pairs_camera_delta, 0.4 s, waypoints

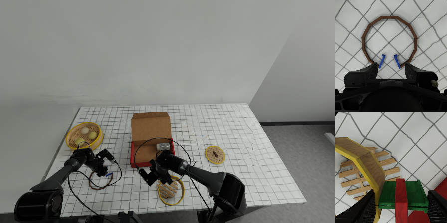R -45 338 766, -14 64 75, -70 -60 38, 52. L -375 335 845, 5 62 78, -76 -49 44, 57. Camera 910, 2 -68 -73

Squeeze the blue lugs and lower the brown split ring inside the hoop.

R: position x=-5 y=-64 z=+25 rotation rx=-3.1 ry=+27.9 rz=+38.7 grip=-22 | L: position x=+0 y=+0 z=+0 rotation rx=+0.0 ry=+0.1 rz=-0.1 grip=+1
